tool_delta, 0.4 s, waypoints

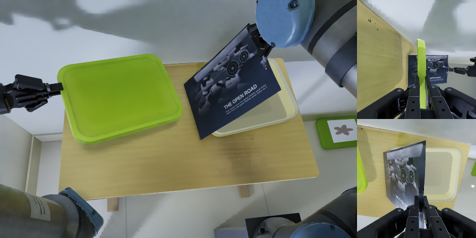R 231 475 389, 0 100 0, 97 0 25, 9. L -279 581 328, 88 26 39, 24 -97 10, 11. Camera 753, 5 92 40, 100 -5 0

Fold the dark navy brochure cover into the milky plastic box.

R501608484500500500491 L477520569500491502489
